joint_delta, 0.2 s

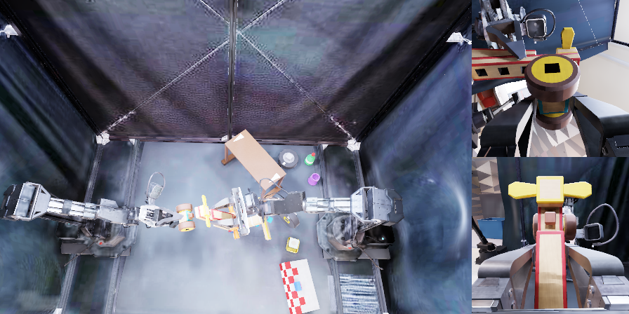R joints -8 0 31 151 43 -154, -3 53 317, -20 97 13, 98 21 -1, 31. L joints 2 -31 71 5 -63 -89, -13 141 325, -6 -93 37, -7 38 92, 31. Camera -228 6 1245, 42 -3 -91, 1 -100 3

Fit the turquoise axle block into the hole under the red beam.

R500499499504499497487 L498515489503498500487
